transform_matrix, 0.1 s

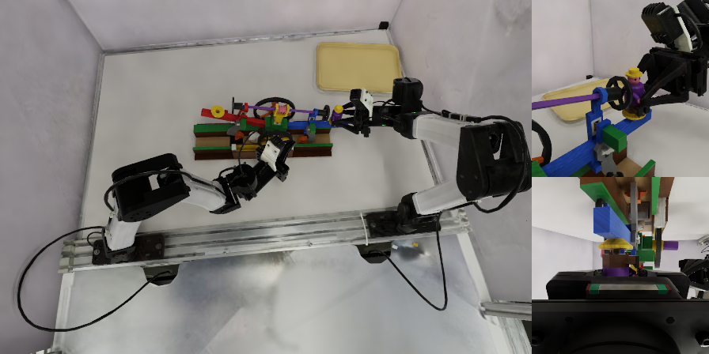R 304 -237 144, 29 91 -31, -95 30 -1, 39. L 217 -90 159, 64 -77 5, -77 -64 0, 0. Camera -145 5 885, 36 -2 -93, -9 -100 -2
right matrix: -0.079 -0.954 0.290 0.304 -0.297 0.300 0.906 -0.237 -0.952 -0.014 -0.307 0.144; gripper: 0.039
left matrix: -0.029 -0.769 0.639 0.217 0.040 -0.639 -0.768 -0.090 0.999 0.003 0.049 0.159; gripper: 0.000

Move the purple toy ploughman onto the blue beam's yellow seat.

right matrix: -0.088 -0.955 0.285 0.300 -0.269 0.298 0.916 -0.237 -0.959 0.004 -0.283 0.138; gripper: 0.033
left matrix: -0.028 -0.769 0.639 0.217 0.039 -0.639 -0.768 -0.090 0.999 0.003 0.048 0.159
